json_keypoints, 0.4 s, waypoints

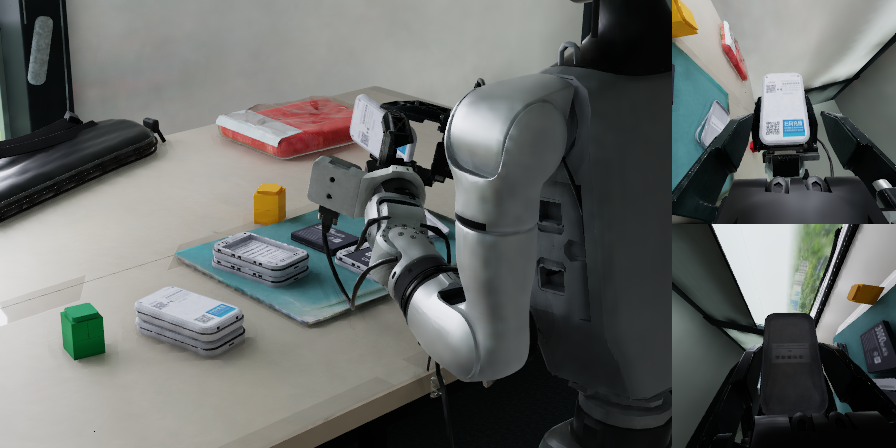R 338 -39 143, 79 57 20, 24 0 -97, 59. L 307 -13 139, 79 -58 20, -25 0 97, 74. Camera -626 849 550, 71 -60 -37, -65 -76 0
{"right": {"points": [242.5, -107.9, 119.0, 328.4, -39.2, 181.2, 347.3, -38.9, 104.3]}, "left": {"points": [212.6, 57.5, 114.2, 295.0, -12.6, 184.5, 318.7, -12.8, 93.1]}}

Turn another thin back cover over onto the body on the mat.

{"right": {"points": [242.2, -107.1, 119.0, 329.2, -37.6, 175.4, 345.5, -37.7, 109.3]}, "left": {"points": [214.0, 41.9, 113.4, 297.0, -28.2, 182.9, 320.1, -27.9, 90.9]}}
